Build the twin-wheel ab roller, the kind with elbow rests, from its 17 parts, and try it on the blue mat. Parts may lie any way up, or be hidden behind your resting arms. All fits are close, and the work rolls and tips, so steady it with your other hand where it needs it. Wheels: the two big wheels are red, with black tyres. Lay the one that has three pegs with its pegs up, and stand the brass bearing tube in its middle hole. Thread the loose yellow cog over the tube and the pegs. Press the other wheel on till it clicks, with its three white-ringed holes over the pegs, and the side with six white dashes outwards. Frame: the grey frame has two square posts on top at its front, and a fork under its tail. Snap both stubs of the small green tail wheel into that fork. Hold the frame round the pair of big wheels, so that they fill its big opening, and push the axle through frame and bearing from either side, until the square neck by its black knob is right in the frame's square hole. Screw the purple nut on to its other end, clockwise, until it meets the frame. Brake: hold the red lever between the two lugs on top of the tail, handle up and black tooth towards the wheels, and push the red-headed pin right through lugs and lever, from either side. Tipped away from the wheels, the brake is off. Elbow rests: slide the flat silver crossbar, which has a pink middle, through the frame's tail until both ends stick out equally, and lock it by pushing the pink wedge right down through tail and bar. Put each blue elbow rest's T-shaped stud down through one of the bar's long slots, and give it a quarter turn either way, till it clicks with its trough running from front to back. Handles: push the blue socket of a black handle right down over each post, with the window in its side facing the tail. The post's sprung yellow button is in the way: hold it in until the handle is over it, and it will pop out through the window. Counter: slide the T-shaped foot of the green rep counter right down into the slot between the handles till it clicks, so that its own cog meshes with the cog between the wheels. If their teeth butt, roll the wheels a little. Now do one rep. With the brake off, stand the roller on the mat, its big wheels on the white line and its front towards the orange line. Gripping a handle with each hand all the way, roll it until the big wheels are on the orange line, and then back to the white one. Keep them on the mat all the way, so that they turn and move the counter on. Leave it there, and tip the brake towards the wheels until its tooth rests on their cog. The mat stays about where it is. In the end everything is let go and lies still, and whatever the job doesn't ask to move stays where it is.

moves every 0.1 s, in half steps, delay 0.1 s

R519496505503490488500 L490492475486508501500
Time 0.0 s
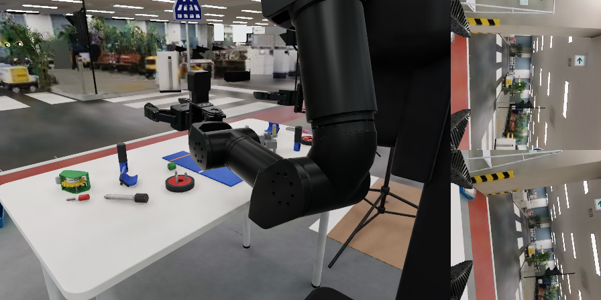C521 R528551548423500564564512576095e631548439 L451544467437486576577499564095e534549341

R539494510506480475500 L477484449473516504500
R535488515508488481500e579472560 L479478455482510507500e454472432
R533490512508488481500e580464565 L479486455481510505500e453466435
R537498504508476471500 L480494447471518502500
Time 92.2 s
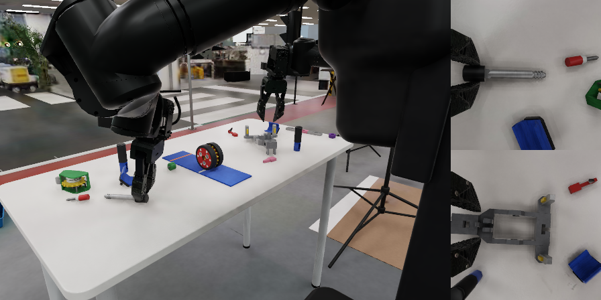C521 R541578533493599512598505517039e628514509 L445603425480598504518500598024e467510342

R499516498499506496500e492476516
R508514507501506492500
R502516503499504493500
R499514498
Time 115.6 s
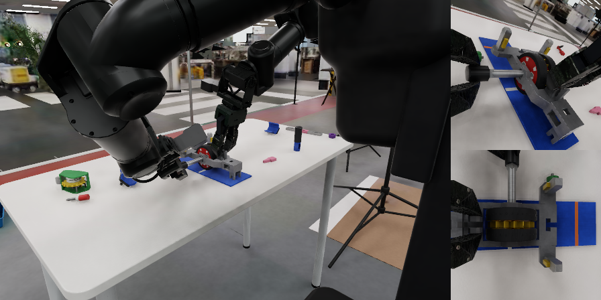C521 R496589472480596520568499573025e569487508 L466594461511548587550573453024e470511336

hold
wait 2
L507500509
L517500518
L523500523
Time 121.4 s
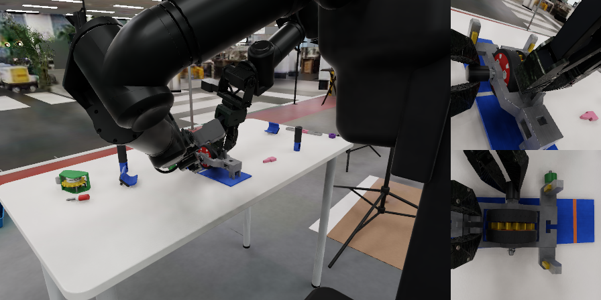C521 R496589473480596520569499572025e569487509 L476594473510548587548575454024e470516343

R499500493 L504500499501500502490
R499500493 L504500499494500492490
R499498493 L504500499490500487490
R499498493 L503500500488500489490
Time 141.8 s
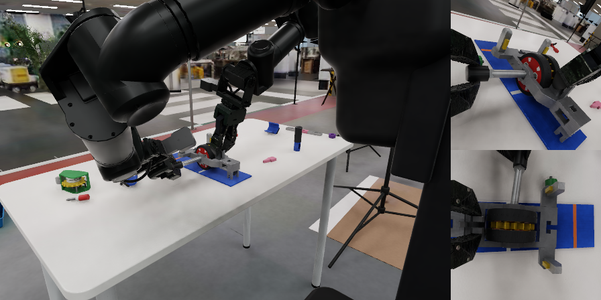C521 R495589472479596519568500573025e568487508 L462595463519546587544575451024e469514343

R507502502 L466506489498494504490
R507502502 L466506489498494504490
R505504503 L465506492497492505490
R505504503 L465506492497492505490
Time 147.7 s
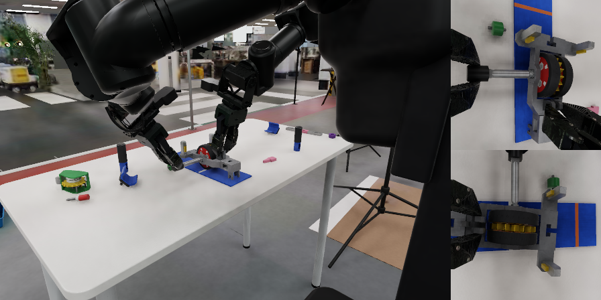C521 R496589471480596520568500573025e569489508 L464594458537583540573501431024e463508355

hold
hold
hold
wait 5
R500500500502504503490 L497500502500504500490
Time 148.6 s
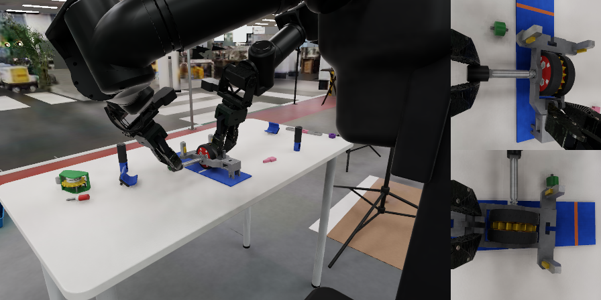C521 R496589472480596520569499573025e569489509 L463594457537584540573501431024e463508355

R500500500505506506490 L495498507502508499490
R501500494505506506490 L492500509502510499490
R502500493504508505490 L493502508500510500490
R502500493 L495502504500506500490
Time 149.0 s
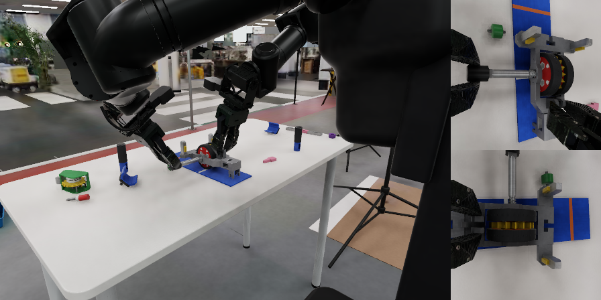C521 R496588473477594524572500569025e570490508 L462594459540583539569501428024e463508357

R501502492
R501502492
R501502492
R501502492
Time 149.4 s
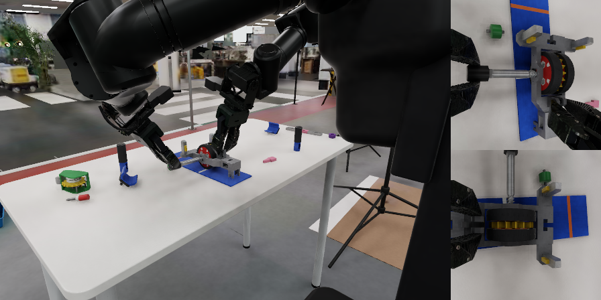C521 R496588473477594526574500568025e569491508 L462594459541583538568501426024e463508358

R499502493
R499500493
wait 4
R500498500504500502490 L500500503497500500490
R498496501507500505490 L501500504495500497490
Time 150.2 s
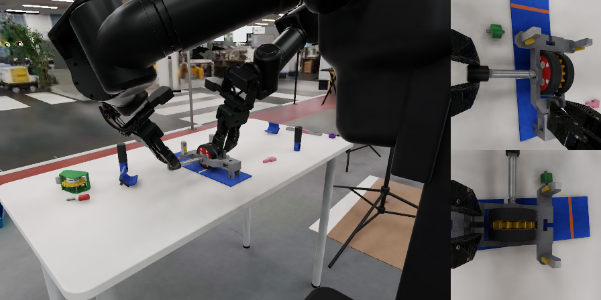C521 R496588472477594526573500568025e569491508 L462594459541583538568501426024e463508359

L501498504
hold
hold
hold
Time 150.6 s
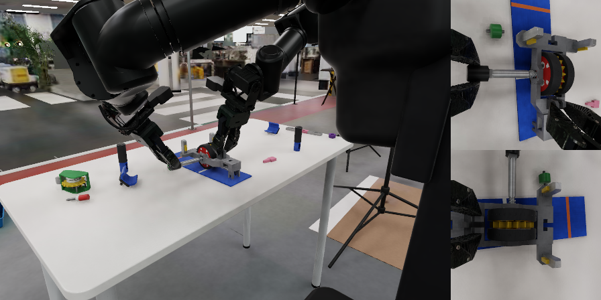C521 R496588472475593528573499568025e569491508 L462594459542583536568498426024e463508360

L505498506
L510498510
L510498510
R498498497 L513498513
R498498497 L517498515
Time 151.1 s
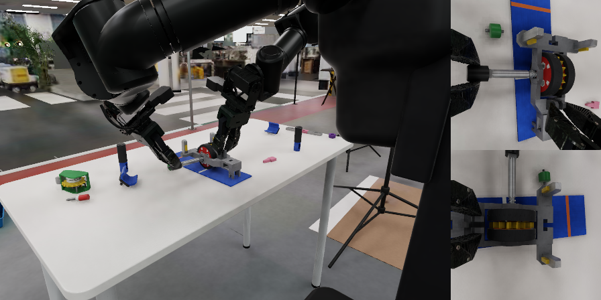C521 R497588473476593528574499568025e569491508 L462594460542584536568497427024e463508361

R498498497 L518496516
R496498495 L517494515
R495496494 L514494514
R495496494 L513492513
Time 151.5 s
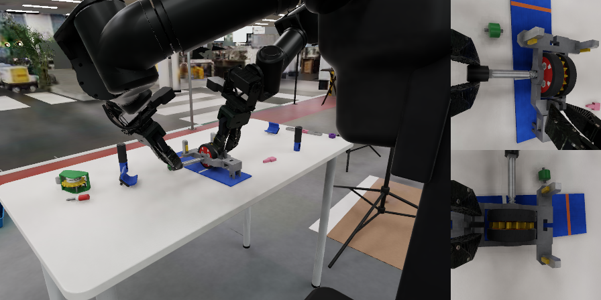C521 R497588473476593529574498567025e569491508 L463595460541584536569497427024e463509361

R492496493 L514492512
R492496493 L514492512
R494496492 L514494512
R494496492 L513494510
R492496493 L513492510
R492496493 L513492510
R494496492 L513492510
R494496492 L513492510
R492496493 L513494510
R492496493 L513494510
R494496492 L508492507
R492496493 L502494503
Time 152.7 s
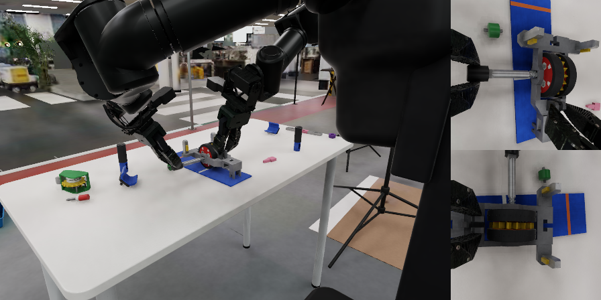C521 R497588473476593529574498567025e569491508 L463595460541584536569497427024e463509361

R492496493 L499494498503504500490
R493496495 L496494495
R495496497 L495494494504502502490
L494496492
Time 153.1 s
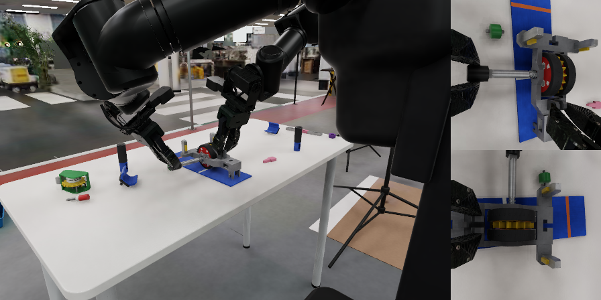C521 R496588472475593528573499568025e569491508 L462594459541584536568499426024e463508361

L496498495
R504500505
R504500505
R504502505
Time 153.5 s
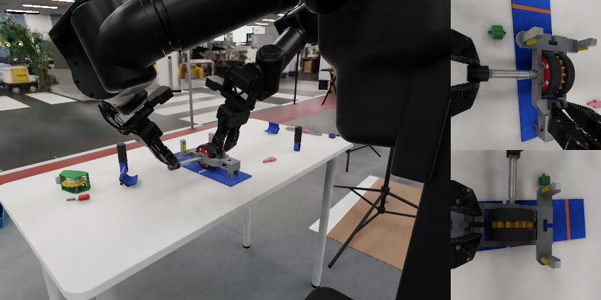C521 R496588472475593528573500568025e569491508 L461594459541584537567500426024e463508359

R502502506
R501502504
R502502503
R502502503
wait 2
R500502503
hold
L504500502
L505500503
L507500505
L509500508
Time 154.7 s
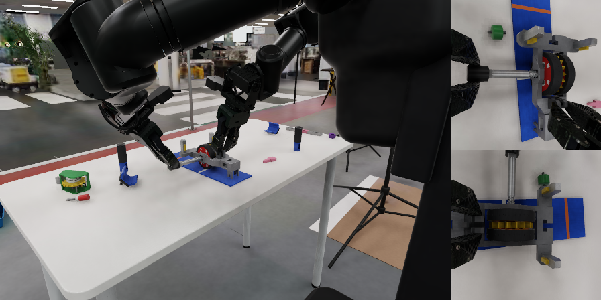C521 R496588472475593528573499568025e569491508 L461594459540584537567500426024e463508359

L508500507
L507498505
L504500502
L504500502
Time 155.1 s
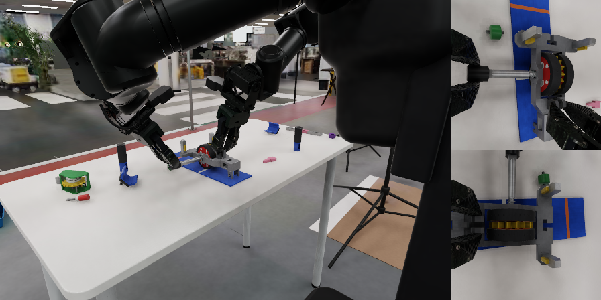C521 R496588472475593528573499568025e569491508 L462594460540584537567500426024e463508360

L504500502
L504500502
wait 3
R500498500 L500502500
hold
hold
L503502500
L505502503
L508502507
L508500507
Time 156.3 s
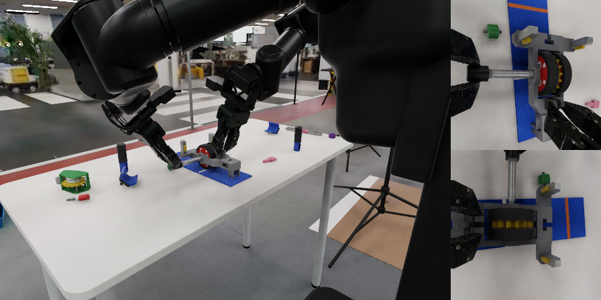C521 R496588472475593528573499568025e569491508 L463594460541583537567500426024e463508360

L504500505
hold
hold
hold
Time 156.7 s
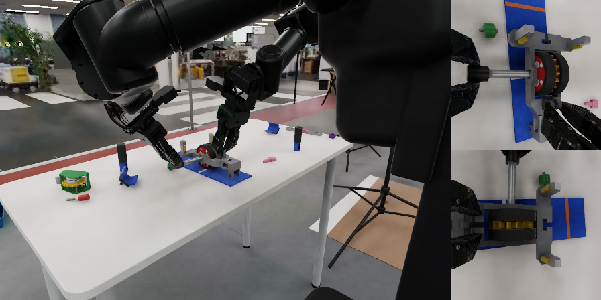C521 R496588472475593528573499568025e569491508 L464594461541583537567500426024e463509361

hold
L502500503
L506500508
L510500510
L508500507
L507500505
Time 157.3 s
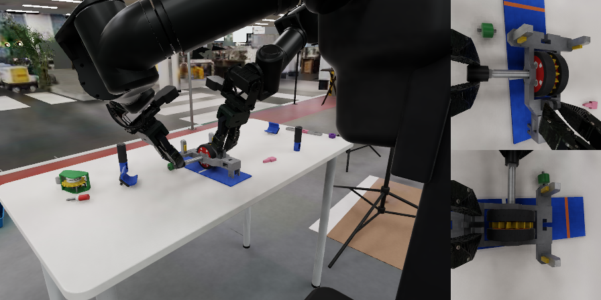C521 R496588472475593528573499568025e569491508 L465594462541584537568500426024e463509361

L504500505
L504500505
L505500503
L504500502
hold
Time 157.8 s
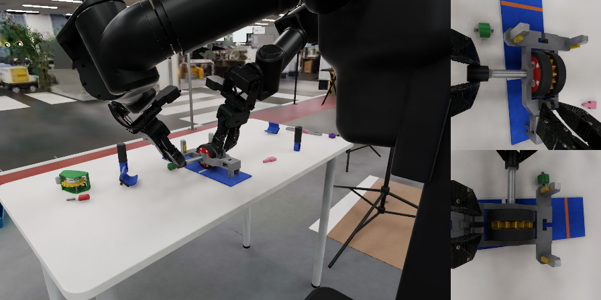C521 R496588472475593528573499568025e569491508 L465594463541584537567500426024e463509362

hold
L512498511499500498490
L525498521498500497490
L522498521
L517498518
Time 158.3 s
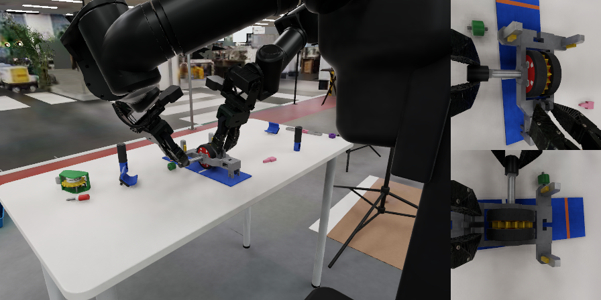C521 R496588472475593528573499568025e569491508 L468594465541583536567499426024e463510364

L517498518499500498490
L518498516
L514498514499500498490
L512498511
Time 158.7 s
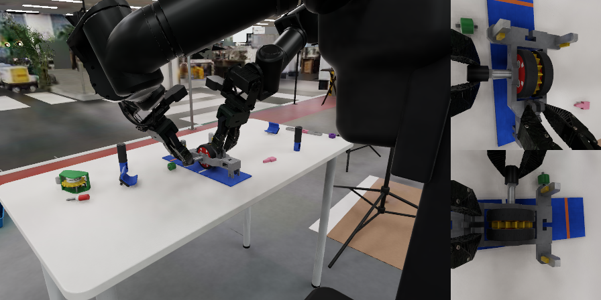C521 R496588472475593528573499568025e569491508 L471594468542583535567497426024e464510366

L510498510
L510498510
L512498511
L512498511
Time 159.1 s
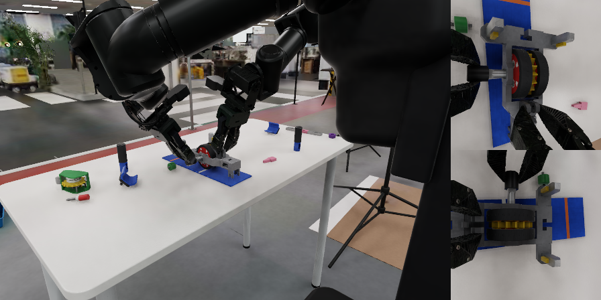C521 R496588472475593528573499568025e569491508 L473594469542583535567497426024e464510368

L507498509
L505498506
L505498506
L505498506
L505498506
L505498506
L504498505
L504498505
L504498505
L504498505
L504498505
L504498505
L504496505
L500496500498500501490
L496494495495498504490
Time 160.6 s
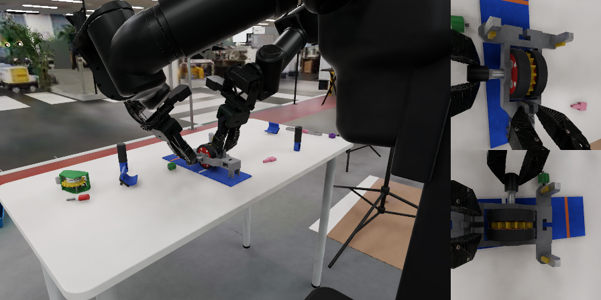C521 R496588472475593528573499568025e569491508 L473594470542584535568496426024e464511369

L498494497
L500496500
L502496503
L505496506
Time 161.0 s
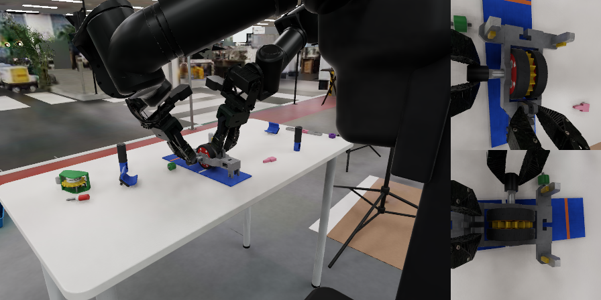C521 R496588472475593528573500568025e569491508 L473594469541585533568496427024e464510369

L506496508
L507496509
L507496509
L506496508
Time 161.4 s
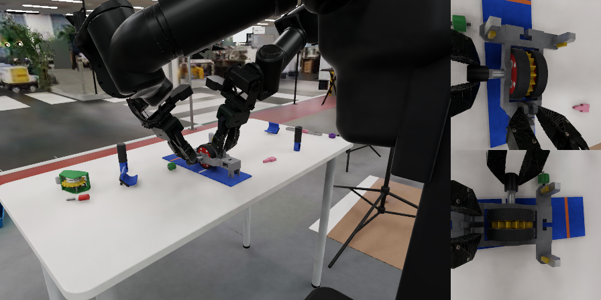C521 R496588472475593528573499568025e569491508 L473594470540585533569496427024e464510369

L505496506
L505496506
L505496506
L505496506
L505496506
L505496506
L505496506
L505496506
L505496506
L505496506
L505496506
L502496503503500498490
L500496500505500496490
L500498500506500495490
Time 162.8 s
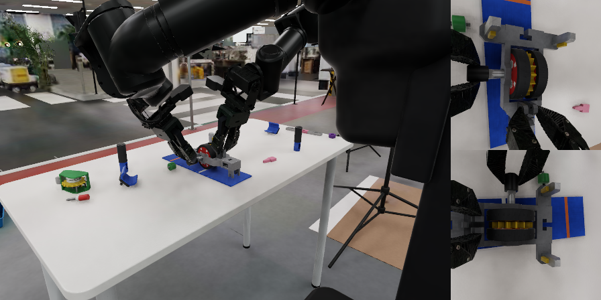C521 R496588472475593528573499568025e569491508 L474594470541585534568496427024e464510369

L498498501505500496490
R504500505 L498500501505500496490
R502500503
L498500501503498495490
